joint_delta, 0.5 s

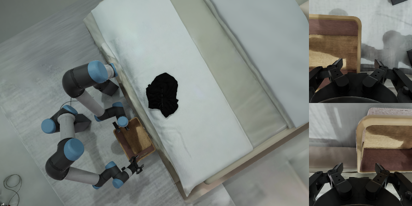R joints -190 -42 89 -145 -53 104, 745 -93 282, 21 58 -79, -94 35 1, 85. L joints -212 -70 131 -154 -102 78, 419 80 283, -7 -20 -98, -94 35 0, 85. Camera 598 327 1587, -6 6 -100, 79 61 -1

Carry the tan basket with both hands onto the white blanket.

R511524488480499514487 L496529503468500496492
